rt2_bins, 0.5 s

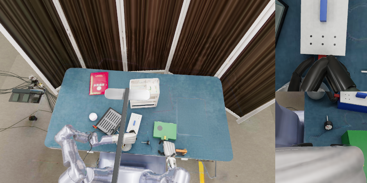R 216 -190 57, 11 68 -73, 99 -7 9, 40, tips -15 95 118, -32 124 143, -31 74 86, -43 74 67, -58 71 57. L 296 21 24, 27 4 -96, -15 -99 -8, 27, tips 20 96 117, 44 115 141, 34 77 77, 47 83 63, 62 81 51. Camera 10 -39 1320, 45 3 -89, 8 -100 1

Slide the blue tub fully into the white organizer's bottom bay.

0 128 128 128 128 128 128 136 128 128 128 128 128 128 128 128 128 128 128 128 128 128 128 129 128 124 128 128 129 255 127 130 124 127 122 126 128 128 128 128 128 128 128 128 128
